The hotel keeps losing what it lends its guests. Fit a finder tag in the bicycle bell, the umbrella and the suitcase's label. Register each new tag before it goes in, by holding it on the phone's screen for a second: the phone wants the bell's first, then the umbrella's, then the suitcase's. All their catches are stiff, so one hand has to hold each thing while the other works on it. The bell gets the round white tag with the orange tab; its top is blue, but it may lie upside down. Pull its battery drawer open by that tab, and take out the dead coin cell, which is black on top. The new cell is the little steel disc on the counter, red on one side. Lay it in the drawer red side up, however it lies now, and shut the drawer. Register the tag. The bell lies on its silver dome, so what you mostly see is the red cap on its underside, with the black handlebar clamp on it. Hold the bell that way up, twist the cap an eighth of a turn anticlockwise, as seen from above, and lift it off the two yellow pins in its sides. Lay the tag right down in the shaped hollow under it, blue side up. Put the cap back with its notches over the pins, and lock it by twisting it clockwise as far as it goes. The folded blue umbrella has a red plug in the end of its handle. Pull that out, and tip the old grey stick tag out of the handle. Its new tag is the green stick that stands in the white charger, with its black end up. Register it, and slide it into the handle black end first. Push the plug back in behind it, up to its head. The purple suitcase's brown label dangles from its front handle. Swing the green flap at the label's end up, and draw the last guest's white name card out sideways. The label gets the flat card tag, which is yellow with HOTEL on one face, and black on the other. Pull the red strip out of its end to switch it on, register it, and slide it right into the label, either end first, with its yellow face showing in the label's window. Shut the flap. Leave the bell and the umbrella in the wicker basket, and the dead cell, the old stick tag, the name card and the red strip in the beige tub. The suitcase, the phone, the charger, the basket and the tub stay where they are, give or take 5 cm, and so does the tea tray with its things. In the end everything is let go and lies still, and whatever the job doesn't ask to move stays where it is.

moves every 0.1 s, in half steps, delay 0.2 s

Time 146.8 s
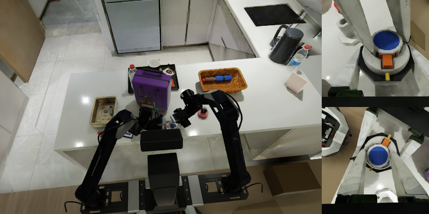C557 R510737372437576483451478584035 L510744374592539506501514401068

R501502499497500500516
R500502500499500499513
hold
hold
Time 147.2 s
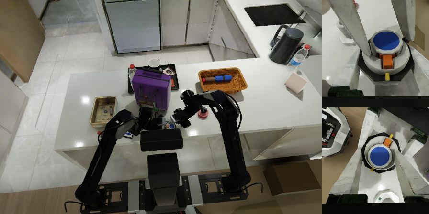C557 R510738371437575482451479585049 L510744374592539506500514401068

hold
hold
hold
hold
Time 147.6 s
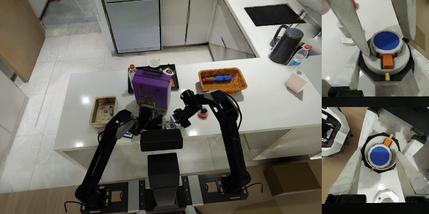C557 R510738372437576482451479585050 L510744374592539506500514401068

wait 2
R507470499
R513442499501502501500
R537440526501508499500
R560452551499516496500
R591474574493526493500
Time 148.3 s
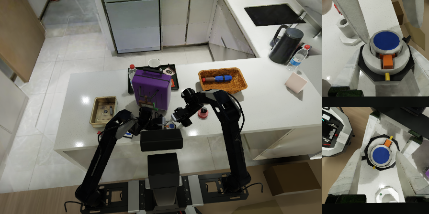C557 R512732371438576482451481585050 L510744374592539506501514401068

R609482585490530492500
R625496587490532492500
R626504583490532492500
R628516573489534494500
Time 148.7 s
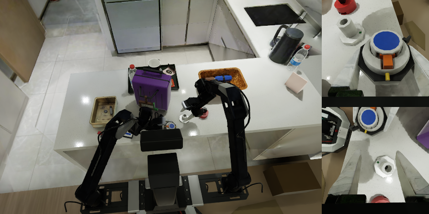C557 R529726384439578488465487593050 L510744374592539506501514401068

R630522569489532494500
R615528552490526495500
R596532543493522498500
R563526524496514498500
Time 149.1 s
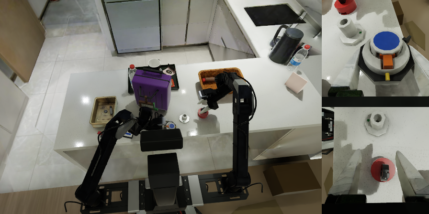C557 R554730398441580495486496599050 L510744374592539506501514401068

R538522515497508500500
R519512507
R511506506500504500500
R507502505
